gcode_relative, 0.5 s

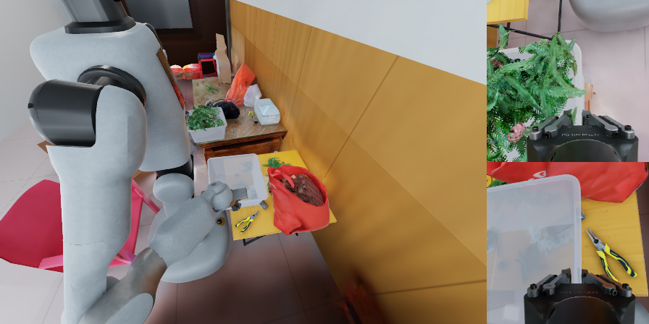R 253 -88 117, 32 31 -89, -6 -94 -35, 11. L -2 656 115, 29 -16 -94, -96 -3 -29, 13. Camera 180 -494 880, 14 66 -74, 98 -21 0

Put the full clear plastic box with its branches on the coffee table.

T1 G91 G1 X0.0 Y0.0 Z0.0 A0.0 B0.0 C0.0 S0.0
T2 G91 G1 X-9.4 Y3.3 Z14.6 A0.1 B0.1 C-0.4 S26.4
